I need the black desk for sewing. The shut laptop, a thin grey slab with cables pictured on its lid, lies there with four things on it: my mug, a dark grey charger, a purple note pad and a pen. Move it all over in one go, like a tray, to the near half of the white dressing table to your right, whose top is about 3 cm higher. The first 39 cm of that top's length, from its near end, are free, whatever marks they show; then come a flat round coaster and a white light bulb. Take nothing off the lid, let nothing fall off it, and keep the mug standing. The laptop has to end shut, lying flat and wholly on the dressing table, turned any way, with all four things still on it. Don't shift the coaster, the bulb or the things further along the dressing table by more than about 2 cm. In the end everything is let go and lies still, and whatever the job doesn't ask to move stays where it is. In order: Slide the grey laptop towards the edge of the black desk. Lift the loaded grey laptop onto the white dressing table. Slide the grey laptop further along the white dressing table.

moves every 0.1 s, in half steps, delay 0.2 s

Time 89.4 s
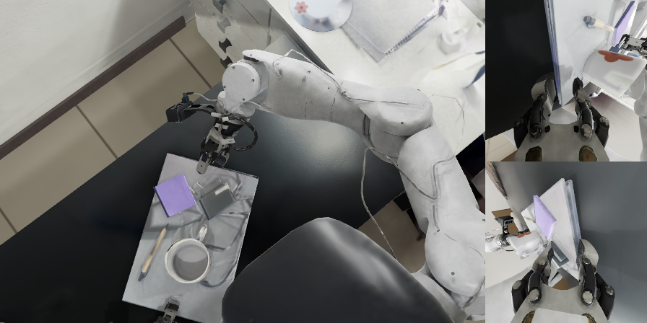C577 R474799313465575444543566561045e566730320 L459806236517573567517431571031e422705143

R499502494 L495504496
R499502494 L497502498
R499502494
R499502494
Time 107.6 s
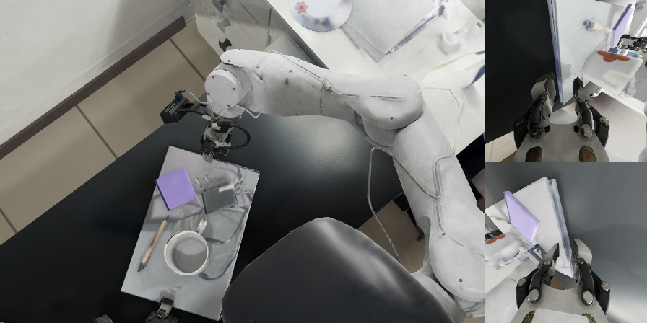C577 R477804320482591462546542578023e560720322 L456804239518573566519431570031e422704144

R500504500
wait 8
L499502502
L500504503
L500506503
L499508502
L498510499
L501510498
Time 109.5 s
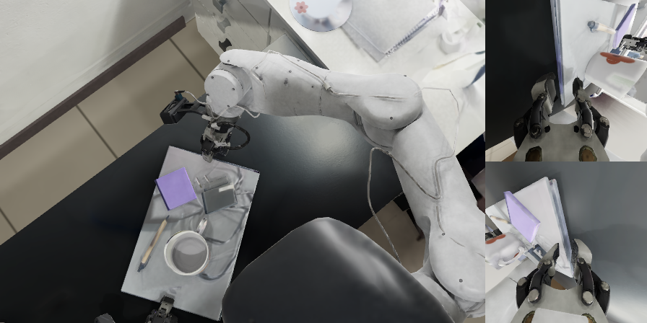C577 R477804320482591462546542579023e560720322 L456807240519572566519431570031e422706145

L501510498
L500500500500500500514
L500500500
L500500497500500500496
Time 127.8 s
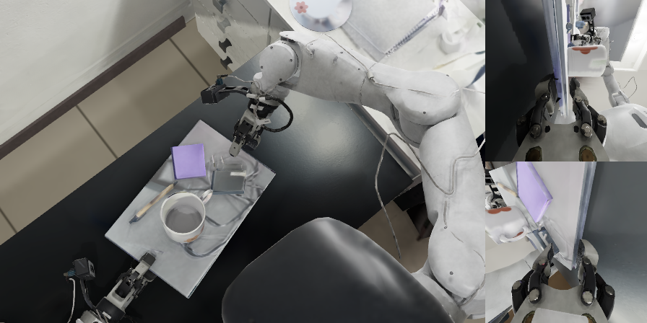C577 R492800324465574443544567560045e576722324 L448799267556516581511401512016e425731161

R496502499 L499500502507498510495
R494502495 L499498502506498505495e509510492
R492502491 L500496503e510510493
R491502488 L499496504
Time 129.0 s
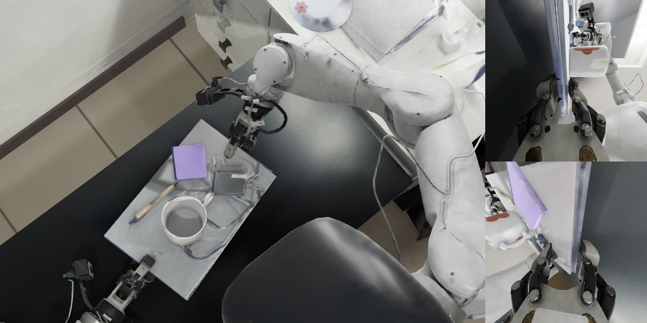C577 R490800323465575444545566560049e574723324 L448799266556516581514401510014e427732159

R472458474494494511505 L513494510499500492490
R472458474494494511500 L511494508499502494490
R473458472496494509500e498482506 L512496507
R473456472496494509500e497480508 L511496508
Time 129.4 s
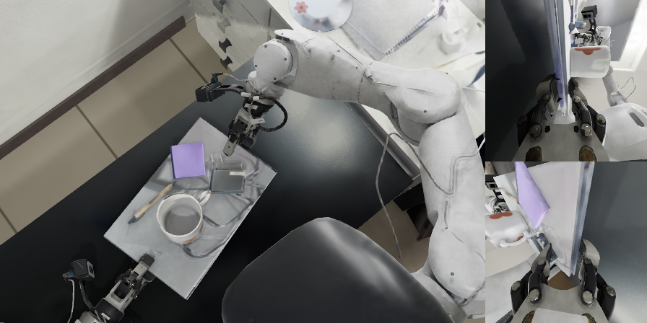C577 R490797323465575444545566560049e576721324 L448798266557515581509401512014e427733159

R473460472496494509500 L511496508
R476464472494494508500 L511496508
R475468471494494508500 L512496507
R475472471496494509500 L512498507
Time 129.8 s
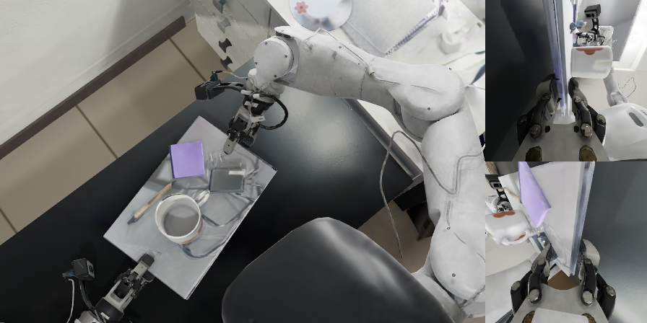C577 R490794323465575444545566560049e577718325 L448798266557515581509401513014e427733160

R475474471496494509500 L512498507
R475476471494494508500 L512496507
R475476471494494508500 L514496508
R475476471494494508500 L514496508
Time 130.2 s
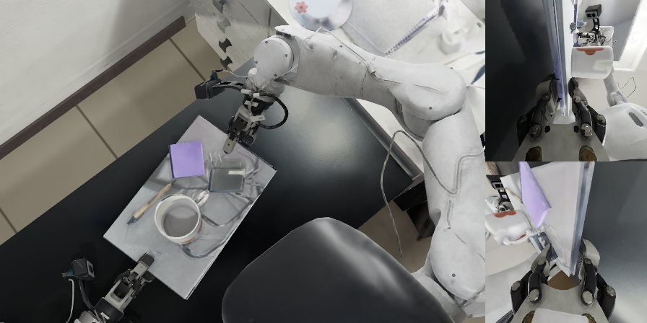C577 R489793323464575444545566560049e577718325 L448798266557516581509401513015e427733160

R475476471496494509500 L512496507
R475476471496494509500 L512496507
R475476471494494508500 L514496508
R476474469494494508500 L516494509
R479474471494494508500 L517494510
R481474473496494509500 L520494513
R487476475494494511500 L523494513
R491476478496494509500 L525496514
R497478480494496508500 L528496516
R500478483494496508500 L532496517501502496490
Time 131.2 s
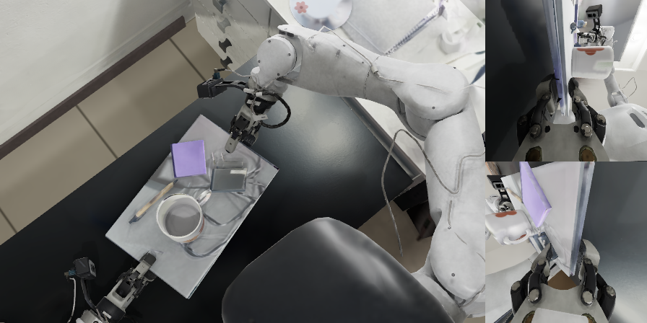C577 R491793324464575444545566560049e579718325 L449798267557516581509401513015e427733160

R506478485495496506500 L535496519
R508478486495496506500 L537494521501504496490
R512478487497496508500 L540494523
R514478488497496508500 L542494524
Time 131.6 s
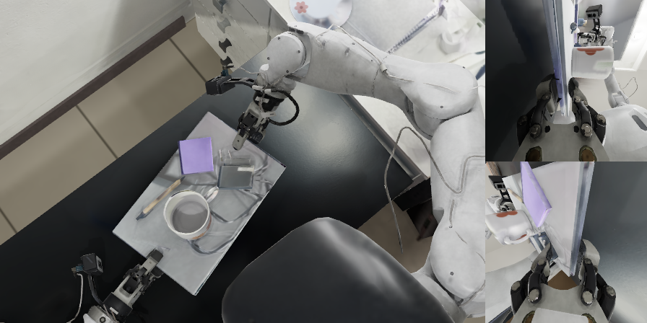C577 R495792326463575444546567559049e582717325 L453798269558516580509401513015e427734161

R517480490497498508500 L545494524502504497490
R517480490497498508500 L546492525
R519480492497498508500 L548492526500504497490
R520480493495496506500 L549492527500504497490
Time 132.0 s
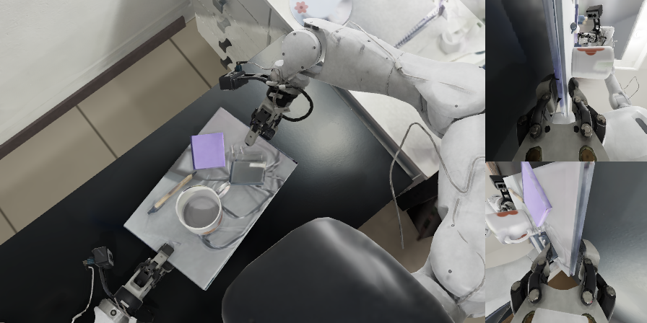C577 R502792328462575445547567558049e588716325 L459798272559515579509401512015e428736162

R522480491495496506500 L548492526502504497490e515522514
R520480493497498508500 L549492527502504497490e518524513
R519480492497500508500 L551490526501504496490
R519480492497498508500 L549490525501504496490
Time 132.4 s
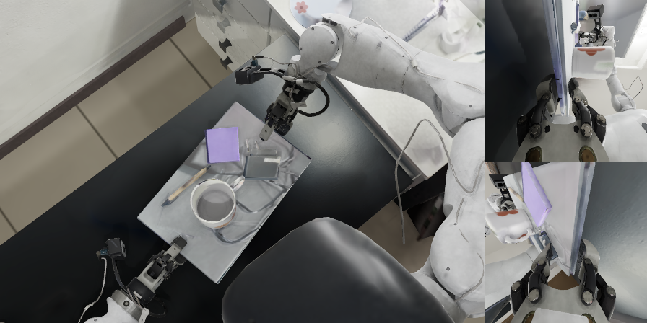C577 R511791331461575446548566557049e594715324 L467798277561516578510401512015e430738165

R518480493496498509500 L549490525501504496490
R519482495497498508500 L551490526501504496490
R519482495497500508500 L551490526
R519480495498500509500 L551490526502504497490
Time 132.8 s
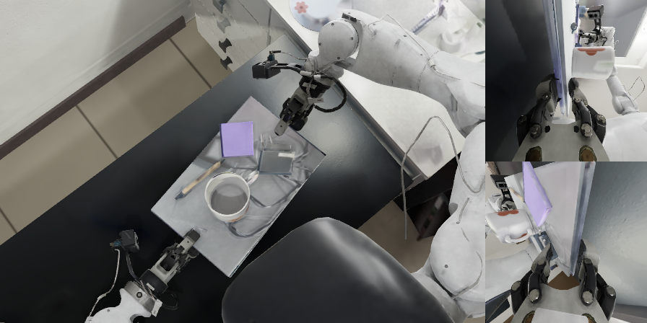C577 R518791334460575447549567556049e599714323 L473798280563515576509401513015e432741167

R519480495498500509500 L551490526501506498490
R516482495498500509500 L549490527
R516482495498500509500 L549490525
R516482495497500510500 L552490524501504496490
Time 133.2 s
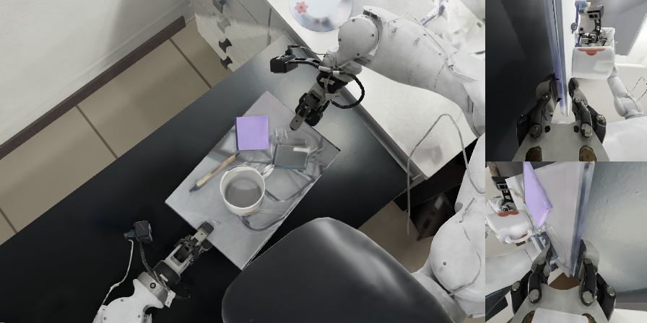C577 R527790337457575449550566555049e605712321 L480798284564516575510401512015e433743170

R516482495497500510500 L551490526501506496490
R517482498498502509500 L549492527
R514482498498502509500 L551490526501504498490e523522520
R514482498500500510500 L551490526e524522518
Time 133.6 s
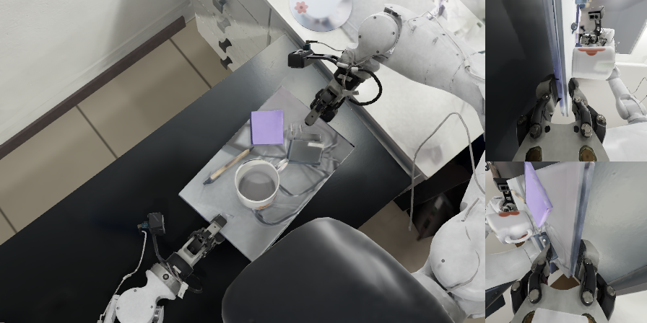C577 R535790339455575451551567554049e610711319 L487798287566515574510401512015e435746174

R514484498500500510500 L550490523500504497490
R516484499500502510500 L552488524501504496490
R516486499501502508500 L551490526500504497490
R514486501501502508500 L552490527500504497490
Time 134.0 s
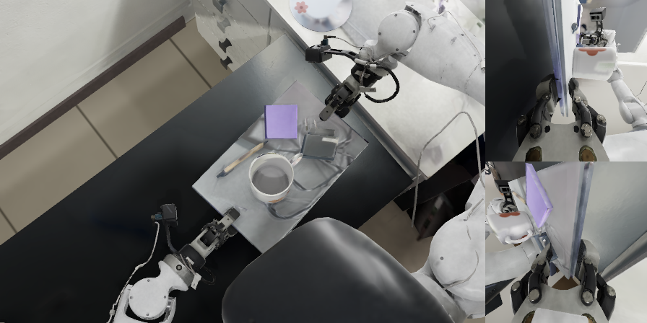C577 R543790342452575454552566554049e615709317 L494798291567516572511401513015e438749177

R514486501501502508500 L551488526
R513488500502502507500 L552490524501504498490
R513488502502504507500 L553490526501506498490
R513490502504502508500 L552488527500506497490
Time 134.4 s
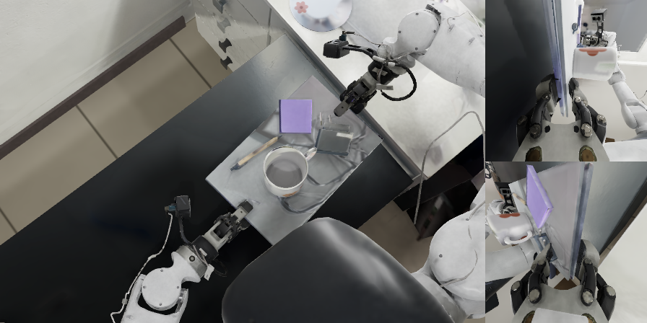C577 R551790344450576458554565553049e619708314 L501798295568517571511401513016e441751181

R512490501504502508500 L553488526
R513490502502502507500 L556488522502504497490e531516526
R513490502502502507500 L556488522502504497490e533516525
R513490502502502507500 L556486522501506496490
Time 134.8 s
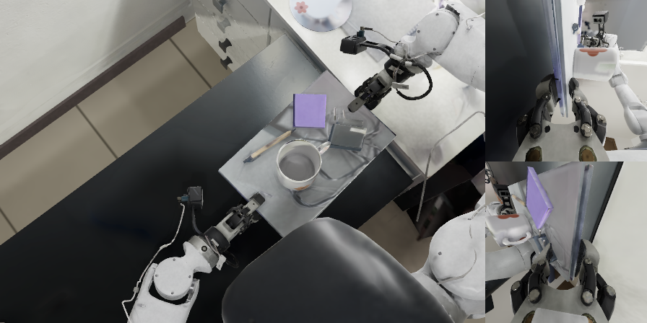C577 R559790347448577463556563553049e622706312 L507798299570518569512402514016e444752186

R512490504502502507500 L556486522501506496490
R511490506502502507500 L555484524502506497490
R508490506502502507500 L556484522
R506490505502502507500 L554484521
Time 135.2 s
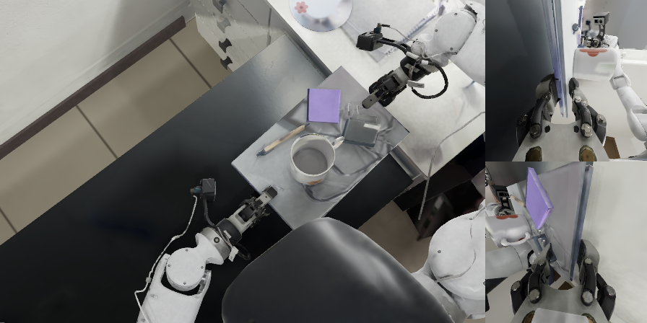C577 R566790350448579467559561553049e625705310 L514799303571518568512402514016e448754190

R502490504501502508500 L549486517502504497490
R500490503501500508500 L548486516501506498490
R494494501501500508500 L545486514500506497490
R492498501500500507500 L542488511501506496490
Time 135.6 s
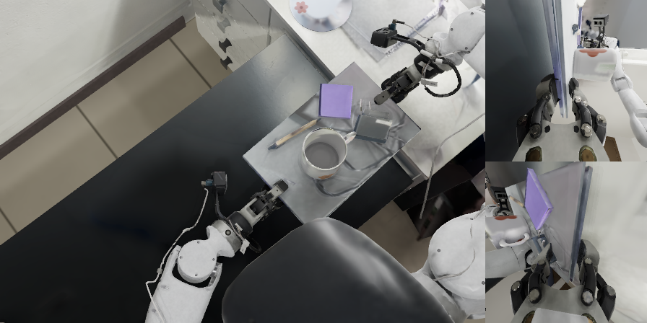C577 R573791352447579470560560552049e626705309 L520799306572518567512402513016e451755194

R486498499498498509500 L537490508
R481498498498498509500 L535488507
R477496497500498507500 L532486504
R475494496500498507500 L528484503
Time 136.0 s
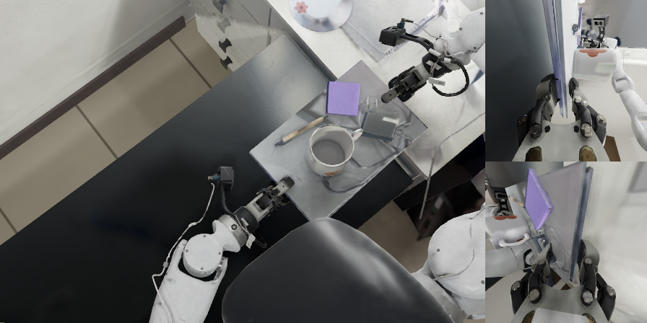C577 R577792353446579471561560552049e626705308 L523799308573518566512402514016e453755197

R475500496502498507500 L523490503501502498490
R480508497504498505500 L522496501
R487508498506498499500 L518500499500502500490
R491508498505498496500 L514502498499502502490
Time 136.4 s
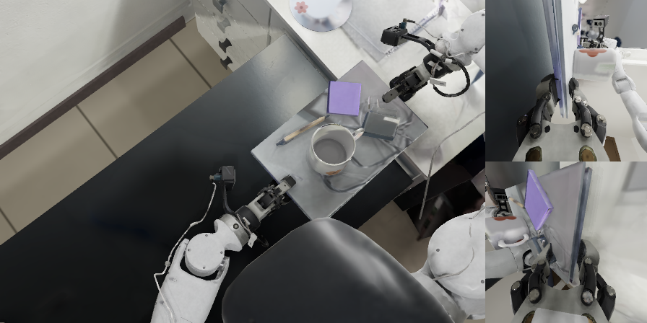C577 R577793354446580472561560552049e626705309 L524800309573519566513402514016e454756198

R498502503504496488500 L511502498498502503490
R502500507502492484500 L508502499
R501498508502490484500 L506502499497502500490e507504498
R501500508501494488500 L504504498e508504496
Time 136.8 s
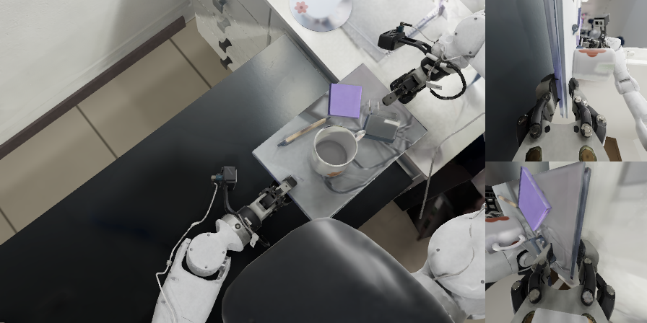C577 R579796353453584473565553554047e626705308 L524801309572521566515402515016e454756198

R501494506501496486500 L506504499
R504488505502494481500 L507504498
R499482504502492481500 L507504498
R498484506501492486500 L507504498
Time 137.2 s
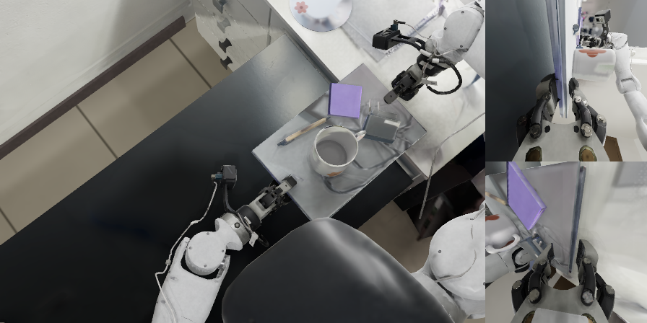C577 R580796354465589472568545557045e625705310 L524801309573521565515402515016e455756198

R495492504502496494500 L507504498
R496496502 L506502499
L504500498
L504500498
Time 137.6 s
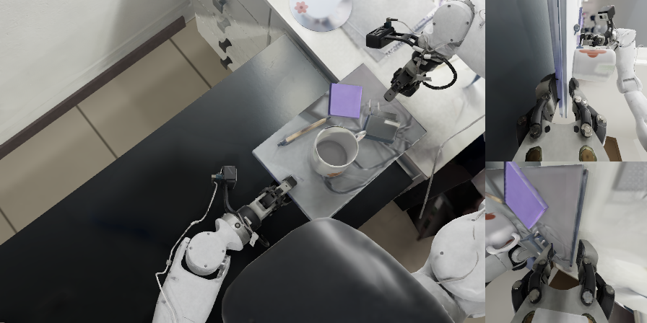C577 R580794355474592471569539560045e625704310 L524801309573521565515402515017e455756198

L504500498
L504500498
L504500498
L504500498
hold
L503498502
L503496502
R500490500495498494500 L509496504
R500480500491496488500 L515492506502500501490
R495472504491496486500 L520492510
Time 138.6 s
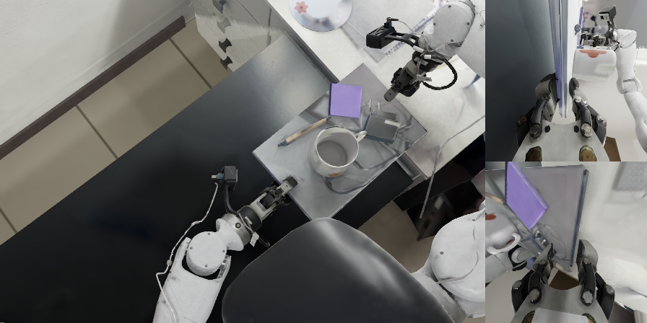C577 R580793355474592471570539560045e625704310 L524802308573522565515402516017e455756198

R496468502494496485500 L520494513
R496466502499498484500 L522496514502498501490
R494464501503498482500 L521496516
R494464498506498485500 L521496516
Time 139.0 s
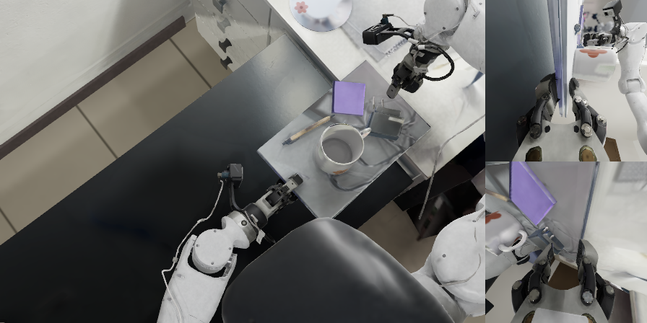C577 R580788355485593465573534559045e622704312 L528801310572522565515403516017e457756200

R494462498508498486500 L518496516
R497464498511498486500 L518496516500500503490
R497462500511498486500 L518496516
R496462499512498487500 L521494516502498501490
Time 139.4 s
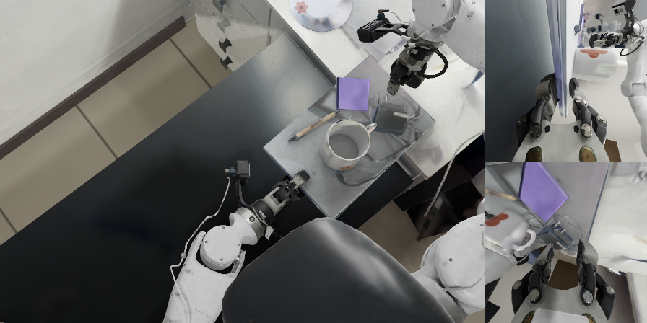C577 R580782354497595470576522561045e624701311 L531802312572523566516403517017e460757202

R497460500514498485500 L521496516
R492462497512498487500 L521496516
R494464498512498487500 L519496515502498501490
R491466498514498488500 L518496516
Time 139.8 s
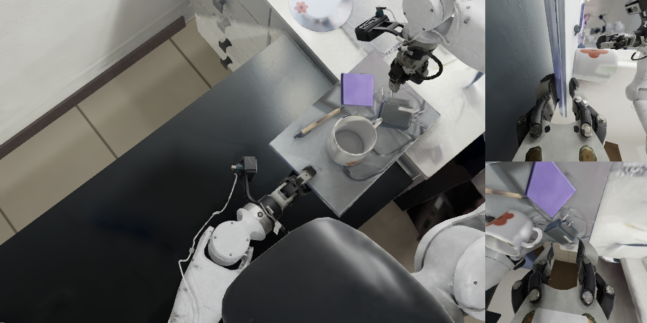C577 R579776354507597478578509562045e625696310 L535802315571524566516403517017e462757204

R491470498514498488500 L518496516502498501490
R491474496514498488500 L518496516
R490476493514498488500 L520494517500498503490
R490480490514496488500 L520494517
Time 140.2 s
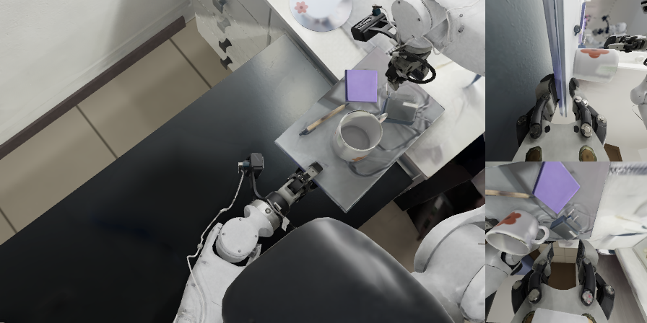C577 R578770353516598487578496563045e626691309 L539802317570524567517403518017e465757207

R490482490514496488500 L520494517e524502511
R491484488514498488500e489458502 L518496516e526502509
R491484488514498485500e483446502 L518494516500498500490
R493484490514496485500 L518494516
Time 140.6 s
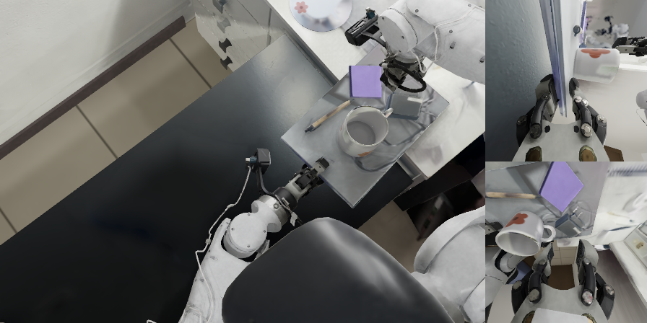C577 R576767352523597497576483562045e626688309 L542802319569526567518403518017e469757209

R490486490514496488500 L520496517
R490488487514498488500e475448503 L518496516502498501490
R488488489514498488500e466436505 L517494518
R494488488514496485500 L518494519
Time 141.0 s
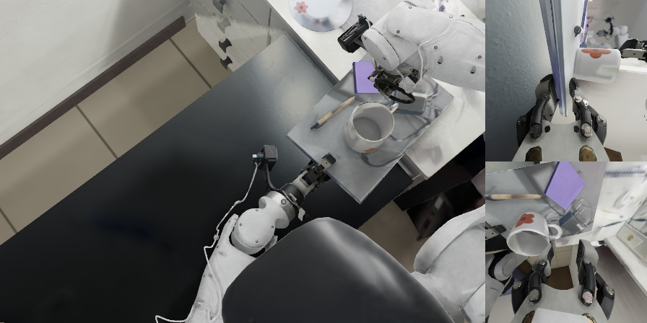C577 R573765350531595508574471560045e623680309 L546802322569527568518404519018e473756211

R492490487514496485500 L518494519502498501490
R488492486515496486500e459450504 L518494519
R487492488514496488500e452444504 L517494518
R492494487514498485500 L515494519
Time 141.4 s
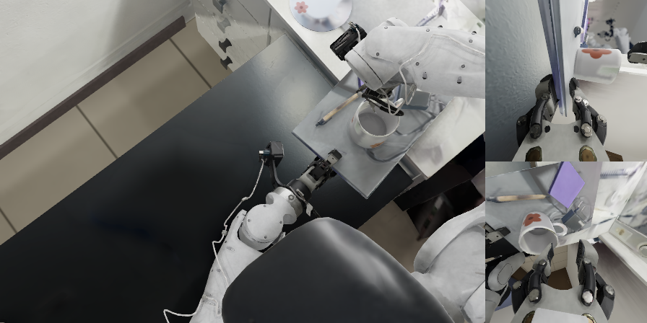C577 R570763348539590520570457557045e616669310 L550803324568527569519404520018e476755214

R494496488512498487500 L515494519502498501490
R493500490508496493500 L512492514
R493500492506498495500e464472501 L509492512
R493498492509498492500e456466502 L508494513
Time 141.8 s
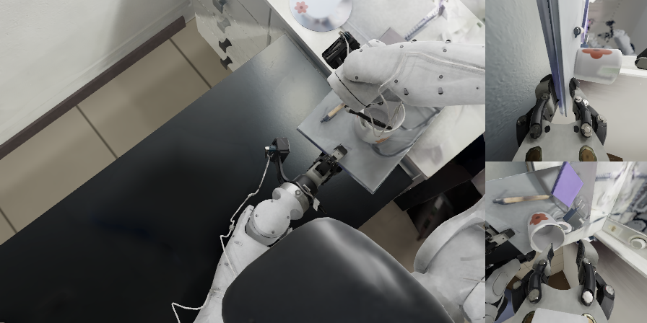C577 R569762346545585527566448553045e609662311 L553803327567528569519404520018e479754217

R498496493511498488500 L511494516e504486521
R496500489507498490500 L509494514502500501490e501486521
R493498490506498492500 L508494513
R495498494504498495500 L503494510
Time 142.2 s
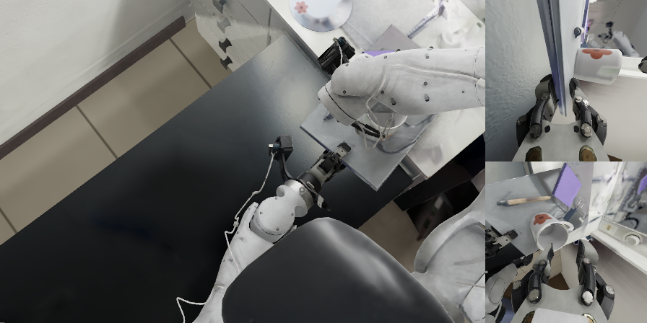C577 R568762345549581533563441550045e602658312 L554803328567528569519404521018e481753219

R498500496e484490498 L502494507
Re490490497 L501494506
L499494504
L499494504
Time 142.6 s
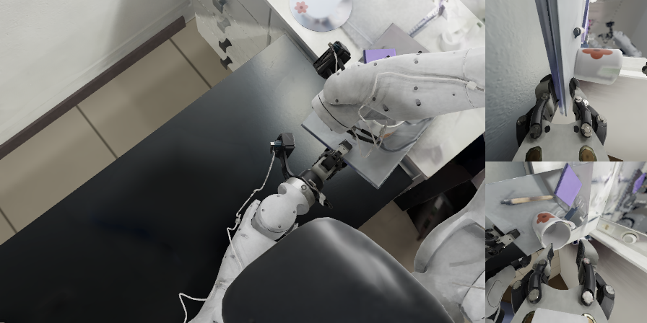C577 R567762344550579536562439549045e599657312 L555803329567528569519404521018e481752220

L499494504
L499494504
L499494504
R500500500500500500505 L500510503495500504527
L502528501488498506527
R488500486501498498500 L495522494492500507521
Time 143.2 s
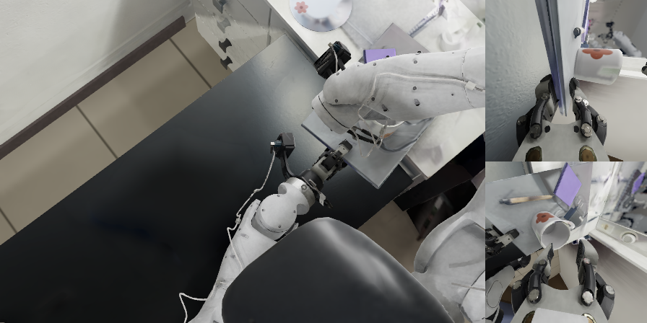C577 R567762344551579536561438549044e598656312 L555803329567529569520404522020e481752221

R476500472504498495500 L479524484493500510505
R463502457505494494514 L459518464492500511500
R459498454508492493500 L450510447493500510500
R473496467508492493495 L455510453495500506500
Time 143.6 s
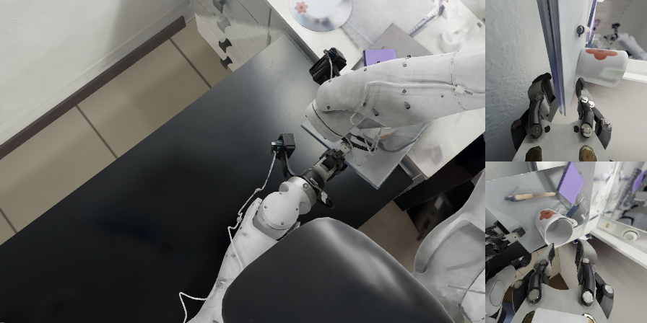C577 R564762339551578536561437549043e592653311 L555804328566535567522406527044e480752220

R475498471506492492488 L458504453494500508500
R471502465505494494491 L453496447493500510500
R466502462505492494500 L445494443493500510500
R468508463505492494500e407490457 L447492444492500511500
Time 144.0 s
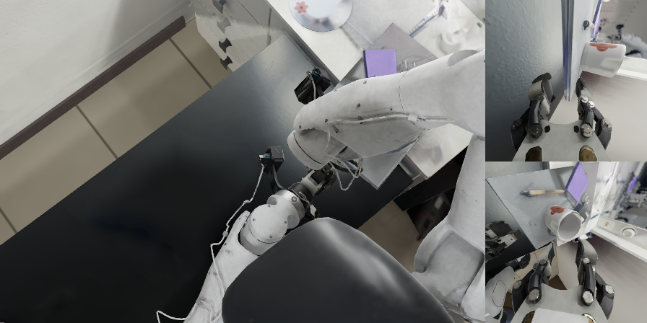C577 R558762332553574541557433548042e571644304 L547803318564541565526409531044e469756211

R467514465505492494500e405498456 L444490445492500511500
R468516466508492493500 L446488446493500510500
R472528471506492495500 L446492446492498511500e464502445
R475540476505492494500e418532476 L447492444492498511500e467500445
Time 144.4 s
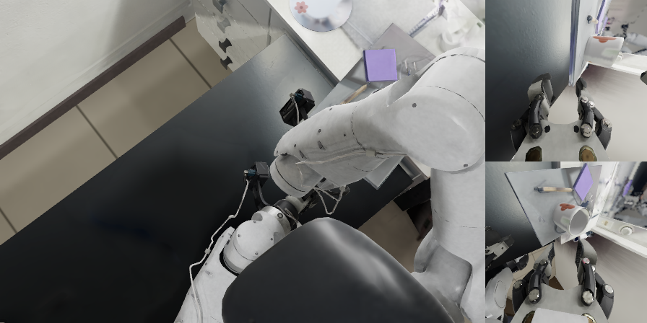C577 R552764324554571546552429548041e553642296 L537799307562548562532412536044e459756201

R480544480505492494500e419536474 L448490446491498508500
R486546489505492494500 L444492445490500510500
R492552494504494495500 L444490445492500511500
R495554494e438550486 L446490446492500511500
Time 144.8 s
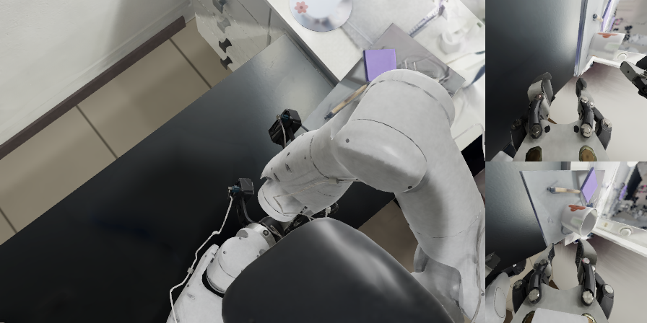C577 R548772320554566551547425547041e538648292 L528796296559555559536416541044e451756192

R500554497501498496500e435550470 L446490446492500511500
R501550506505494494500 L444490445492498511500
R499552504504496495500 L444492448492498511500e469480451
R502554501502496497500 L447492447490500510500
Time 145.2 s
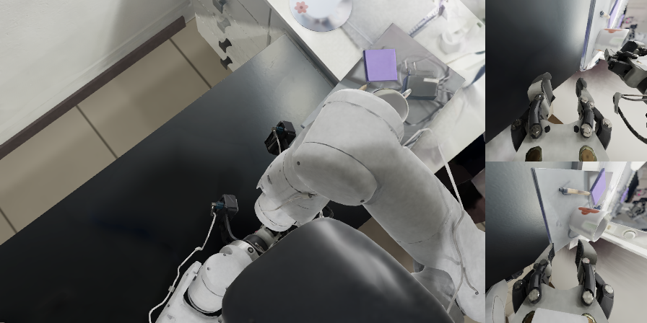C577 R547782319555564554544423547041e527658290 L519792285556562556541421546044e443752184

R500548503 L451492453493498510500
R503542500502498497500e474546498 L455494461494498508500
R502534501e480538497 L463498467494498508500
R500522500 L470504480495498506500
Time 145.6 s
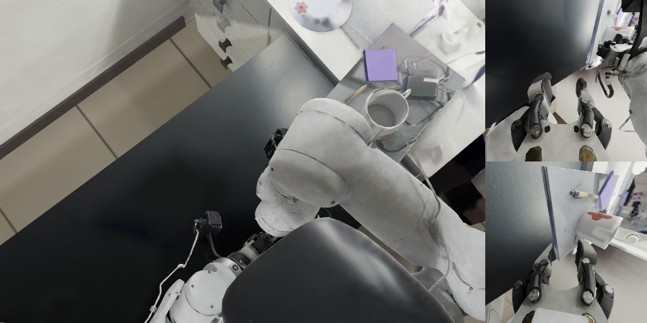C577 R548792320555562556542421546041e521668291 L510788275553567552545426550044e438748176

R500518503 L476504482496500505500
R499518502501498498500 L476506482496500505500
R499516502 L476504485495498506500
R499514502 L478504489496498505500e481480495
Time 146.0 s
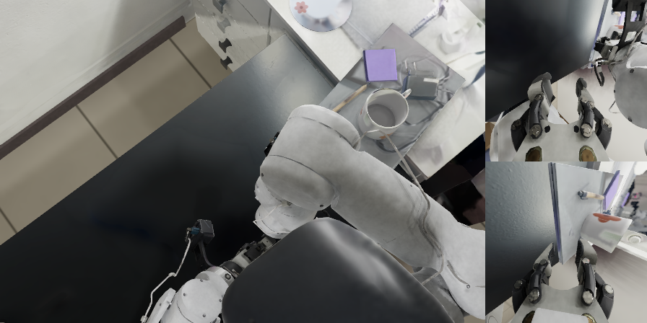C577 R548796320555561557541421546041e519673291 L507786271551569550547428551044e435745172

R499512502 L480504490e478478496
R499512502 L476508489500500507500
R499512502 L478506489497498508500
R499510502 L482506491496498505500
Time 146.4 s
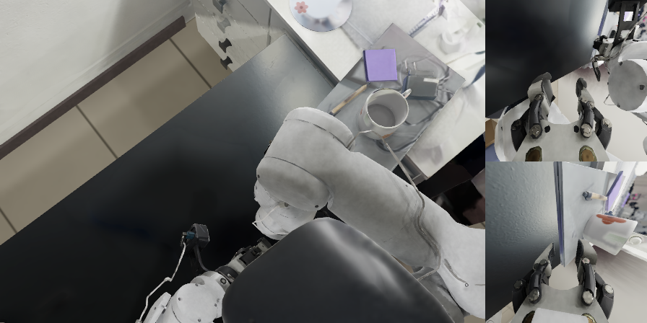C577 R549799320555560557540420545041e518676291 L504786268551571550547429552044e432742171

R497506500 L485506496
R497504500 L486508499
L488508499
L490508500
